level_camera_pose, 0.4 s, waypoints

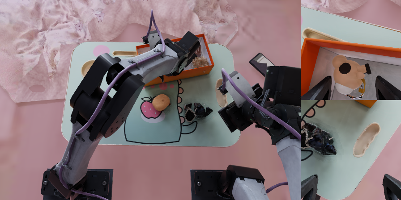R 236 579 169, -11 91 40, 81 -15 56, 75. L -11 686 372, -43 74 51, 89 25 39, 50. Camera 714, 0 95 30, 100 0 0
R559645292489591540581485556075 L497671343457574551589525539050

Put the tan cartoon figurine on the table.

R559645292489591541581484556076 L498672345459576551589522539049
